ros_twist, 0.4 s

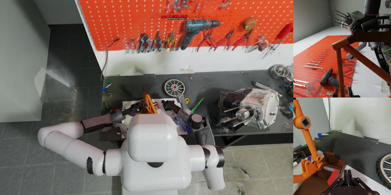R 414 -98 91, 68 68 -29, 65 -73 -19, 0. L 335 28 226, 29 -90 34, 8 -33 -94, 23. Camera -117 42 1152, 47 -3 -88, -5 -100 1

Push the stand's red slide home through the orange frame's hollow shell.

right_twist: {linear: {x: -0.015, y: 0.011, z: -0.025}, angular: {x: 0.02, y: 0.02, z: 0.06}}
right_gripper: {position: 0.000}
left_twist: {linear: {x: 0.000, y: 0.000, z: 0.000}, angular: {x: 0.00, y: 0.00, z: 0.00}}
left_gripper: {position: 0.025}
